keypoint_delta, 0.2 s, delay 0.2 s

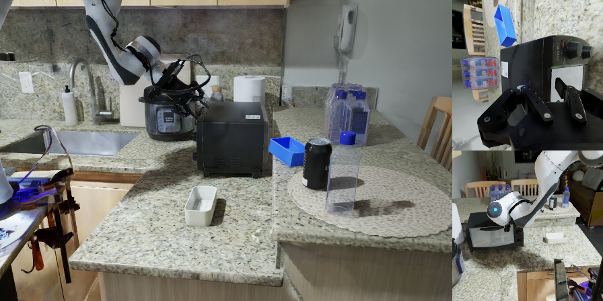R -86 298 1261, 76 60 -24, -62 79 3, 49. Camera 512, 0 33 94, 100 0 0

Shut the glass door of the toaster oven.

R451456502522471497477527500
